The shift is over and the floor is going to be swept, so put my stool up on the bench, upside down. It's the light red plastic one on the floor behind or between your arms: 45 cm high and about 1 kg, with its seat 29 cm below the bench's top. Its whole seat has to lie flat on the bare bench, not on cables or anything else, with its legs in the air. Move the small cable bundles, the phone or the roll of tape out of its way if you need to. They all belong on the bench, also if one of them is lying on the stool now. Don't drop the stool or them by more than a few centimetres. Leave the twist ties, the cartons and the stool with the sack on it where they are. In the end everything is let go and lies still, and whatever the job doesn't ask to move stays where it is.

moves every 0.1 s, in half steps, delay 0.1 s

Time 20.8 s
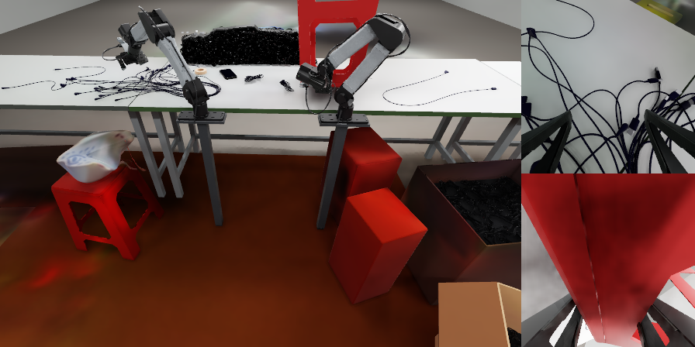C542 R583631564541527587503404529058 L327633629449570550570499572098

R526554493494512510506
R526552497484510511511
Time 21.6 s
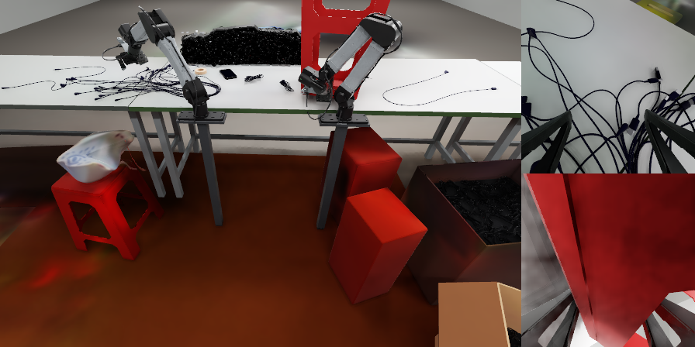C542 R586642563540547578509413548071 L327633629449570550570499572098

R443502483475490525500
R432498467483492527500
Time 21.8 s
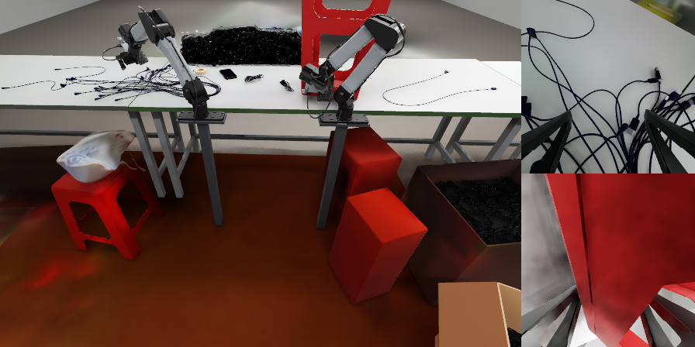C542 R585643561538554575505418557071 L327633629449570550570499572098

R426490459493496530500
R430478453500508536500
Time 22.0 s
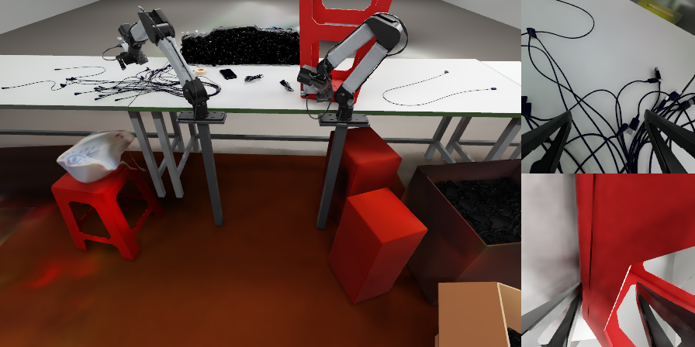C542 R580640558532557576499420560071 L327633629449570550570499572098

R441474445502516538500
R441460437504522544500
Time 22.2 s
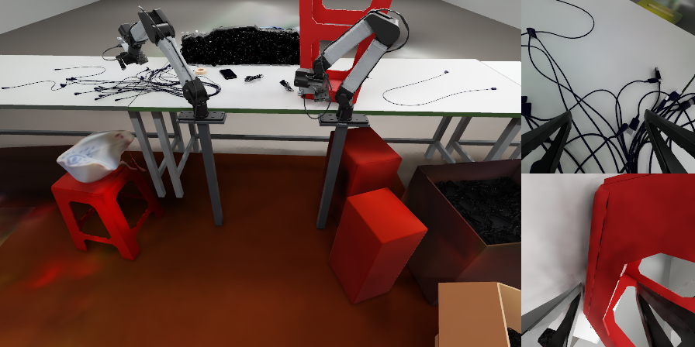C542 R576638553531556576493421561071 L327633629449570550570499572098

R441452429502524550500
R470446425502540548500
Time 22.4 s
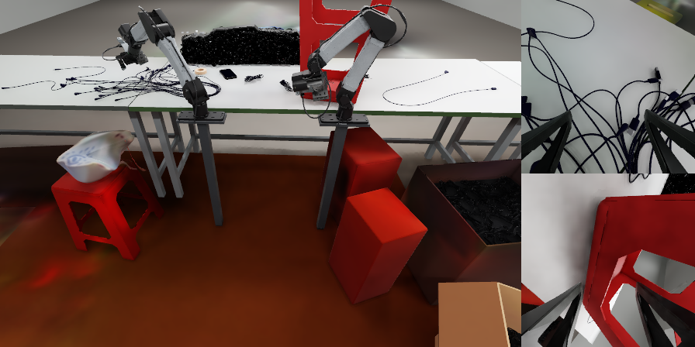C542 R572632548528555579491420559071 L327633629449570550570499572098

R505442426502556542500
R514472447500554540500
